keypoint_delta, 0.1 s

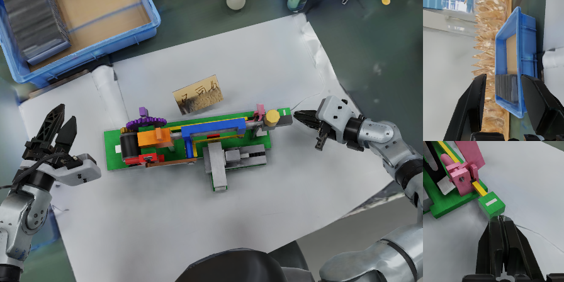R 184 792 195, -78 50 38, 45 2 89, 0. L -245 639 156, 24 26 94, 11 95 -29, 36. Camera 824, 0 98 18, 100 0 0

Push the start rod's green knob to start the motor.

R500501506500500502500500502 L500500500500505499499496502
